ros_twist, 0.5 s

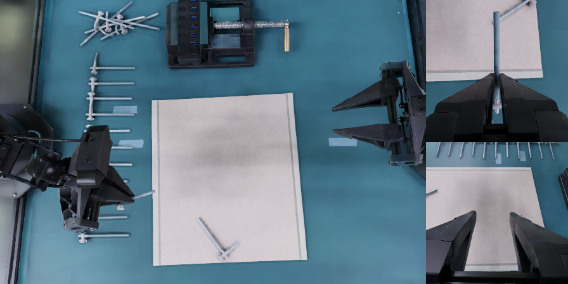R 3 -182 214, 1 93 -36, 100 -1 0, 30. L -110 172 136, -22 -64 -74, -96 2 28, 2. Camera -159 4 784, 22 3 -97, 0 -100 -3

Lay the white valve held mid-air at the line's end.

right_twist: {linear: {x: -0.001, y: -0.088, z: -0.004}, angular: {x: -0.28, y: -0.01, z: -0.01}}
right_gripper: {position: 0.030}
left_twist: {linear: {x: -0.161, y: 0.145, z: -0.074}, angular: {x: 1.09, y: -0.45, z: -0.10}}
left_gripper: {position: 0.000}
